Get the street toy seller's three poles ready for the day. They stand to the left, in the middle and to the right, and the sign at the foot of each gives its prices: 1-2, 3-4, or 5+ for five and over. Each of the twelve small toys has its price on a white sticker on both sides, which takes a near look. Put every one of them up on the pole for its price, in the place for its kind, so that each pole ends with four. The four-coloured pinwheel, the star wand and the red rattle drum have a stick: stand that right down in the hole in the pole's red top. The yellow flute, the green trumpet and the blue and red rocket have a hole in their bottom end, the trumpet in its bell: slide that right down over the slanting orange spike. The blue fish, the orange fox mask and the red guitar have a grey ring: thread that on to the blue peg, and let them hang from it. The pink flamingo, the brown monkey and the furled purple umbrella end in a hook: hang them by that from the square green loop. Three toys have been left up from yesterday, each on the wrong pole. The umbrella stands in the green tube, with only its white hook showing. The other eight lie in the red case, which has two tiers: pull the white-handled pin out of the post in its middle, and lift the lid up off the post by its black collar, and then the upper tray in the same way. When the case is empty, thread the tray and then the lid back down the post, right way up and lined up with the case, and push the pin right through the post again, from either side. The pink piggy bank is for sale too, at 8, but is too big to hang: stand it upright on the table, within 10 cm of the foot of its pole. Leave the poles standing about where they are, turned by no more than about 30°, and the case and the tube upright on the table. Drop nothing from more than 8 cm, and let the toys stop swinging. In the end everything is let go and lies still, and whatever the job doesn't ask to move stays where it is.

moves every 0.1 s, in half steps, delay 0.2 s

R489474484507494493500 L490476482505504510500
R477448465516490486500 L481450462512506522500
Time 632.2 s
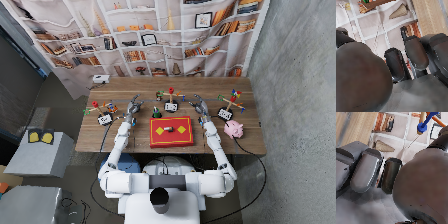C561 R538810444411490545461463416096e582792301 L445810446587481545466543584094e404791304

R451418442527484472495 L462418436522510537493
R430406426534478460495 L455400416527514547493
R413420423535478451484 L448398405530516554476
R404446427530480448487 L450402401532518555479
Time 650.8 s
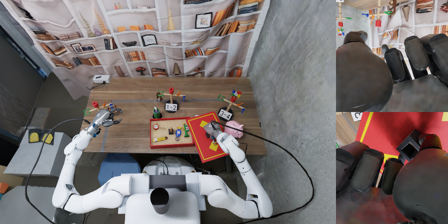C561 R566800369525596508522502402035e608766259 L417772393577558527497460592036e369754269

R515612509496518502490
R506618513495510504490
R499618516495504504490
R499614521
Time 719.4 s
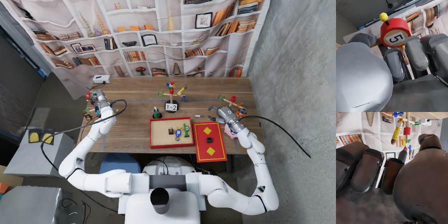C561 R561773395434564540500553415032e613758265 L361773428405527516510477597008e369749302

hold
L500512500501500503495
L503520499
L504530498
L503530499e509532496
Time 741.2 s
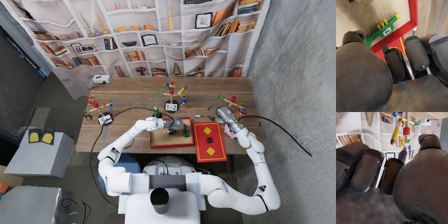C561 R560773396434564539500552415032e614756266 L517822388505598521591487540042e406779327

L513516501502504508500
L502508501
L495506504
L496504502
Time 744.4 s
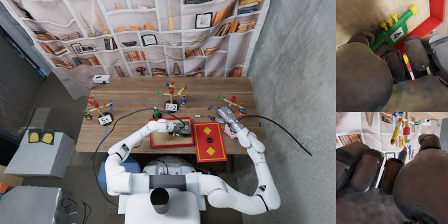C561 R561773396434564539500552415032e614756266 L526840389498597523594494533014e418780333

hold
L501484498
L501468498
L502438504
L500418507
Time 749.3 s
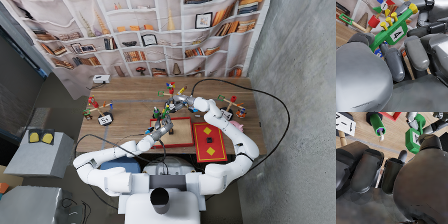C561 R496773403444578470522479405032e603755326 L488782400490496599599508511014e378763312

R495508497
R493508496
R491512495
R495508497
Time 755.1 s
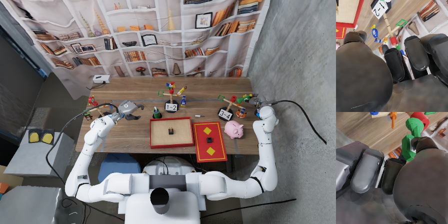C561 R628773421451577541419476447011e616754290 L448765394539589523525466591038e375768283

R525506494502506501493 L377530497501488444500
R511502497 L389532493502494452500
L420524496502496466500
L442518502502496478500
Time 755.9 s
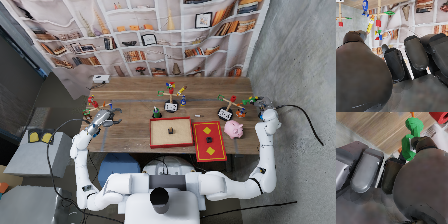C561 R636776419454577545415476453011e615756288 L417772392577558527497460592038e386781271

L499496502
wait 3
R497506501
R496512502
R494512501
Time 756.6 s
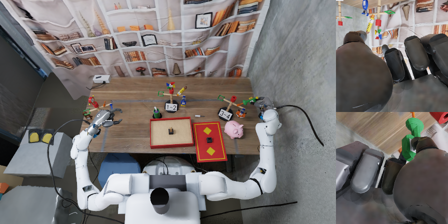C561 R637776419454576545415476453011e615757288 L417772392577557528497460591038e386782271

R493510503
R493508503
R493510503
R493510503
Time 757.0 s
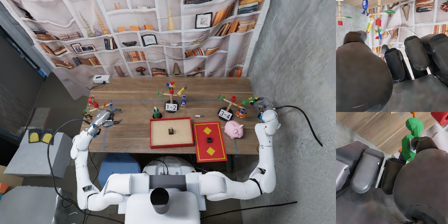C561 R636778419454576545415476453011e615757288 L417772392577557528496460591038e386782271

R493508503
R493508503
R494504501
R496502502
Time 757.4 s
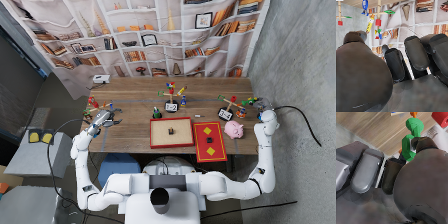C561 R636779420454576545415476453011e614758288 L417772392577557528497460591038e386782271

R497502501
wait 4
R493512503
R490522505
R487528506
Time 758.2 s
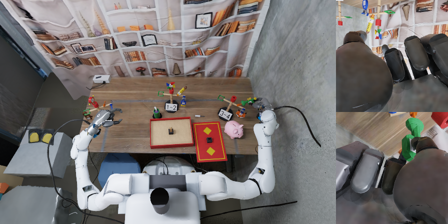C561 R635780420454576545415476453011e614759288 L417772392577557528496460591038e386782271

R489522507
R491518506
R495510504
R496510502
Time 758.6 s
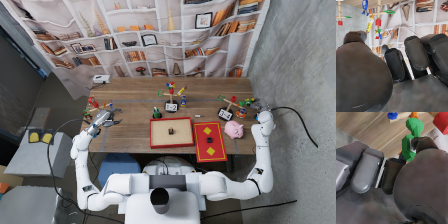C561 R633785421454577545415476453011e613761288 L417772392577557528496460591038e386782271

R496510502
R493514503
R492514505
R495508504
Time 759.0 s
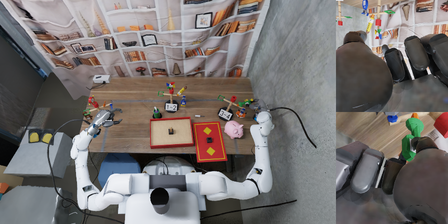C561 R632787421454577545415476453011e613762288 L417772392577557528496460591038e386782271

R497504501
hold
hold
hold
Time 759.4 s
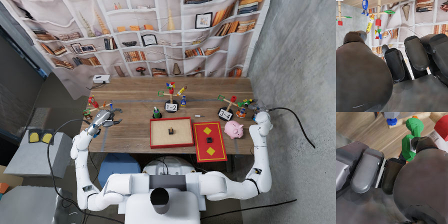C561 R631788422454577545415476453011e612763288 L417772392577557528496460591038e386782271

hold
R501500498502502501518
R499500497502502501518
R499500497500500500512
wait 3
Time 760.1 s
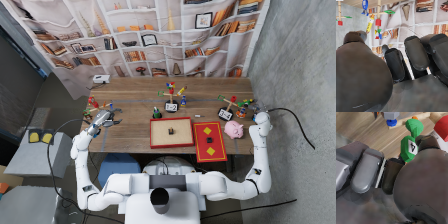C561 R631788422454576545415476453022e612763288 L417772392577557528496460591038e386782271

hold
R508488491 L523520500494498501500
R517476484 L548540499489498503500
R529460461504498498500 L584570493482498503500
R536452442506494494500 L606586492477496502500
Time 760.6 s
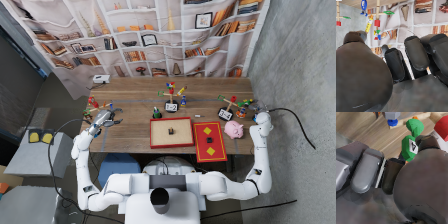C561 R632787420453576545415476453022e612763286 L419773393577558528495462592038e387783269

R502468417519480484500 L621592487476496501507
R462484401530464474500 L621588487478498501507
R409494418535456474507 L621588487478498501510
R382476451536456475507 L621590487476498501508
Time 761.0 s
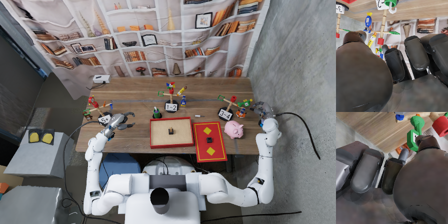C561 R634781408455575547419488442022e611765274 L438790393574563523491475597040e394787264

R355470479535454477506 L623588487476498501511
R353476487533456480500 L625586488477496500508
R349482494531454484500 L624584489477496500507
R349488496530454486500 L625584488477498500505
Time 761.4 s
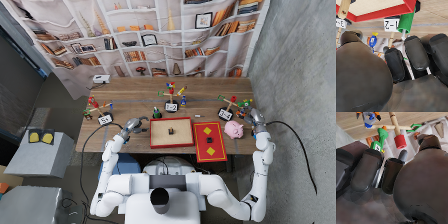C561 R611777399452571552441517421030e601774257 L459808392572568515487491599052e402791262

R351490495530452486500 L612574489481500500500
R352492493527450486500 L600566491484500499500
R370496493522452490500 L567548494488498500500
R391496494519456493500 L546532493491500499500
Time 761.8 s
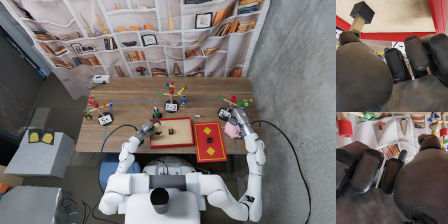C561 R581773397443566549472541413031e599777257 L480824391571570508484505599058e411796265

R429500496511470493500 L521516496
R454500498508480495500 L509508496
R478500501503490499500 L504506498
R490502501 L502506497
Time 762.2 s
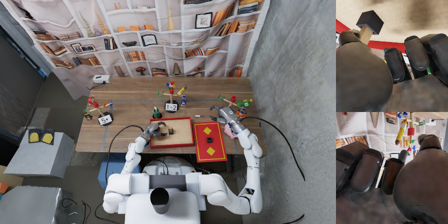C561 R563772396435564541497552414031e602777265 L487829391571570505483510598058e415798267

L502506497
L501506498
L501504498
hold
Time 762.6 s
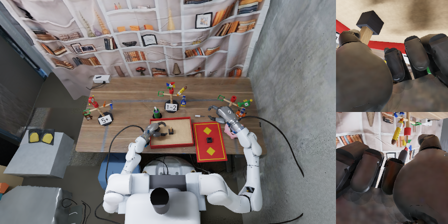C561 R561773396435564540500552415031e602777267 L488829391571570505483510598058e416798267

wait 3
L516516501
L529530502
L529526499
L524520499
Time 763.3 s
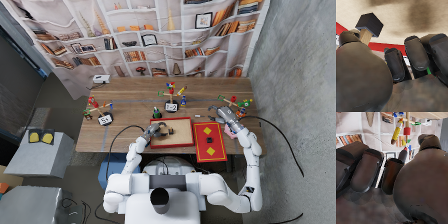C561 R561773396434564540500552415031e602777267 L489831391571571505483510598058e416799267

L522518502
L522518499
L516514501
L513510501
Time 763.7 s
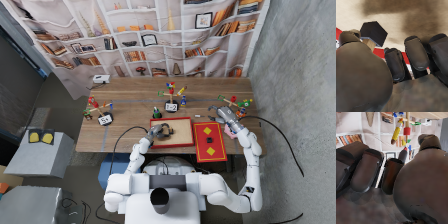C561 R561773396434564540500552415031e602777267 L494836391571571505483510598058e419799268

L513510501
L513510501
L509506501
L505500503500500500491
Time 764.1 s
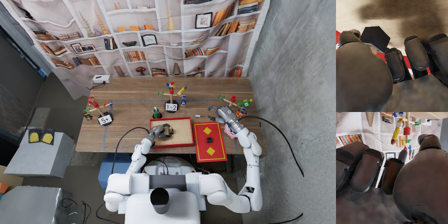C561 R561773396434564540500552415031e602777267 L496838391571571504483510598058e420800269

L504496505500500500491
L504496505500500500486
L502496504500500500490
L502498501500498500460
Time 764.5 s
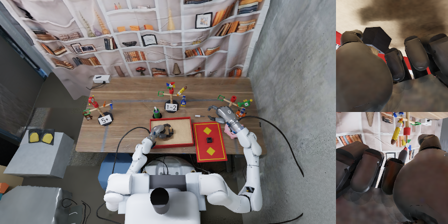C561 R561773396434564540500552415031e602777267 L497838391571571504484510598048e421800270

L502498501500498500461
L502500501500500500468
L500500500500500500468
L500498500501500498468
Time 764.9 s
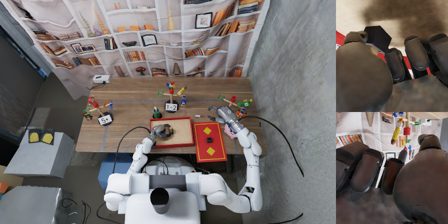C561 R561773396434564540500552415031e602777267 L498838391570571505483510598035e421800270

hold
hold
hold
hold
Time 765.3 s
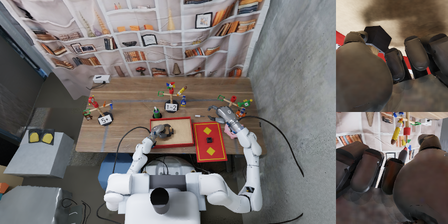C561 R561773396434564540500552415031e602777267 L498838391571571505483510598035e421800270

L500492500
L500486500
L500468500
L500454500
L499444502
L499444502
L499442502
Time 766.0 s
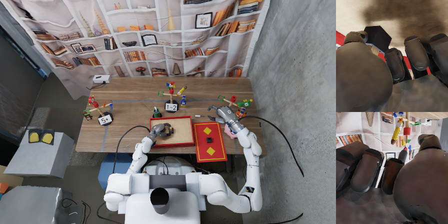C561 R561773396434564540500552415031e602777267 L498832391571570504483511598035e421800270

L501440503
L501440503
L501440503
L501446503
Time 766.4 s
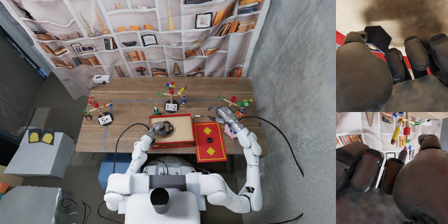C561 R561773396434564540500552415031e602777267 L498822391571571504483511598035e421800271

L502452504
L502466504
L503476502
L502486501
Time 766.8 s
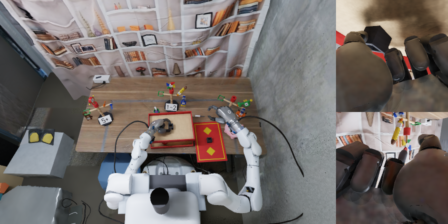C561 R561773396434564540500552415031e602777267 L497813391571571504483511598035e421800273

L502492501
L501496503
L501496503
L499496502
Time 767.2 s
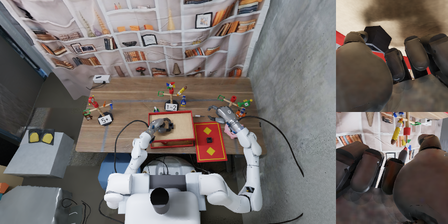C561 R561773396434564540500552415031e602777267 L498811391571570505483510598035e421800274

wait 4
L487478502
L476458504
L439448504
L408454500
L384478497
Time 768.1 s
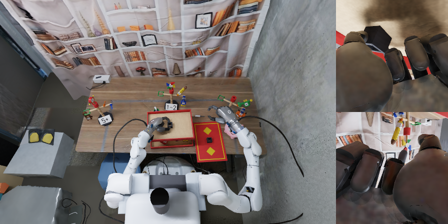C561 R561773396434564540500552415031e602777267 L495806391571570504484511598035e420800274

L379498494501494503490
L378520488500494504490
L380526485501494503490
L380536485499494502490
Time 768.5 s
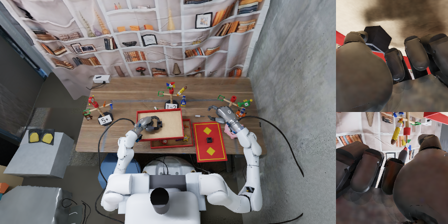C561 R561773396434564540500552415031e602777267 L475802390572570505483510598035e411797269

L380544485498492503490
L382548486498492503490
L386550484499494502490
L386554484499494502490
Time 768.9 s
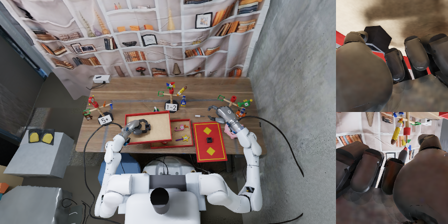C561 R561773396434564540500552415031e602777267 L454807386571570507481510598035e405793259

L388558483499494502490
L393560483497494501490
L394562482497494501490
L397566484499492502490
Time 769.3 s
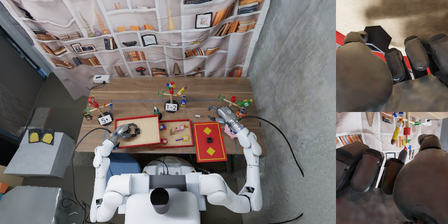C561 R561773396434564540500552415031e602777267 L434817383571570509478509597035e402789254

L400570483499492502490
L417580486497494501490
L428588491498492499490
L459580498
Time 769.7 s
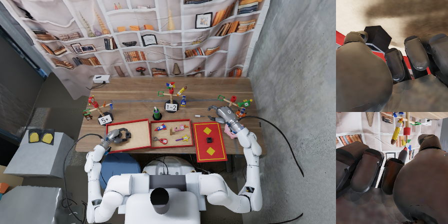C561 R561773396434564540500552415031e602777267 L416830380570571512474510596035e399787254

L487572499e494504525
L500546500
L500530500
L498516499
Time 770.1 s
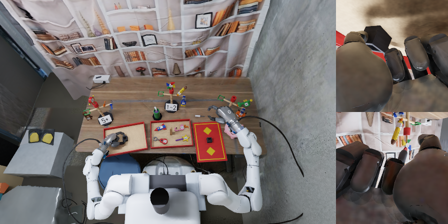C561 R561773396434564540500552415031e602777267 L409844379570570514471510595035e398788258

L499506502
hold
hold
hold
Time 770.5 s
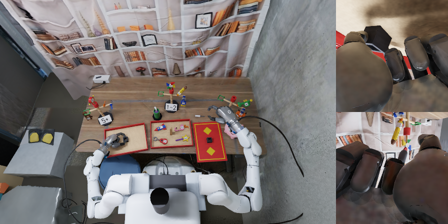C561 R561773396434564540500552415031e602777267 L409847379570570513471510595035e398788259

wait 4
L498502499500500500517
L498504496500500500517
L498504496500500500516
hold
hold
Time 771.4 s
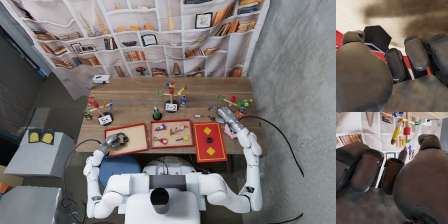C561 R561773396434564540500552415031e602777267 L409848379570570514472510595045e397788259

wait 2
L488490497
L477478495
L471456494501504503500
L475440491501508503500
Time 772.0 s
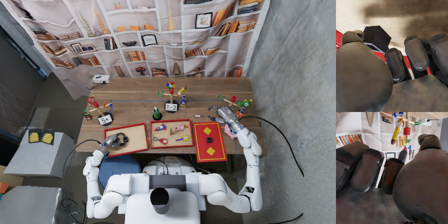C561 R561773396434564540500552415031e602777267 L407847379570570513472510595046e397787259

L534440498502524508500
L593450501504538512500
L633458505504546512506
L638464505504546512506
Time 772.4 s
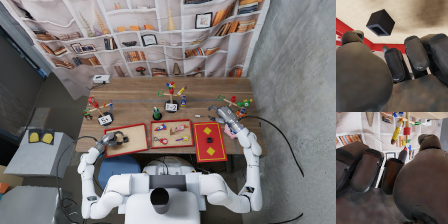C561 R561773396434564540500552415031e602777267 L409837378568573506482509598046e392784260

L639474503504546512507
L641482504504546512505
L642492505505548510507e490504581
L642498505505548510505e498506595
